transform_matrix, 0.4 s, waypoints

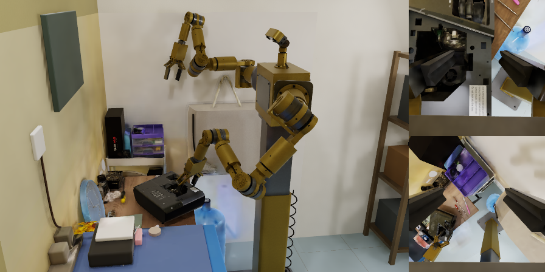R 478 -429 520, 29 2 -96, -65 -72 -21, 91. L 429 114 96, 23 -45 -86, -84 -54 6, 74. Camera 510 1777 972, -10 -93 -34, -99 10 0
right matrix: 0.697 -0.655 0.292 0.478 -0.689 -0.725 0.019 -0.429 0.199 -0.214 -0.956 0.520; gripper: 0.091
left matrix: 0.490 -0.841 0.227 0.429 -0.714 -0.537 -0.449 0.114 0.500 0.058 -0.864 0.096; gripper: 0.074

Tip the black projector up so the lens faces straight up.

right matrix: 0.697 -0.655 0.291 0.478 -0.689 -0.725 0.020 -0.429 0.198 -0.214 -0.956 0.520
left matrix: 0.486 -0.844 0.227 0.431 -0.717 -0.533 -0.450 0.108 0.501 0.056 -0.864 0.084; gripper: 0.075
